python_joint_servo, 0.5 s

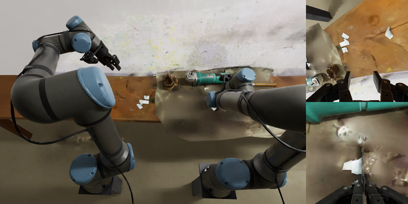R joints -86 -101 -133 -27 97 4, 458 -368 20, 17 12 -98, 2 -99 -12, 6. L joints -70 -100 -97 -84 66 -135, 550 247 204, -6 -42 -90, 38 83 -41, 51. Camera -134 1 953, 52 3 -85, 3 -100 -1
right.servo_j([-1.502, -1.762, -2.324, -0.476, 1.702, 0.064])
right.gripper.move(0.006)
left.servo_j([-1.220, -1.753, -1.695, -1.471, 1.155, -2.352])
left.gripper.move(0.051)

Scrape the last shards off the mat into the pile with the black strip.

right.servo_j([-1.416, -1.745, -2.345, -0.457, 1.687, 0.150])
right.gripper.move(0.005)
left.gripper.move(0.050)
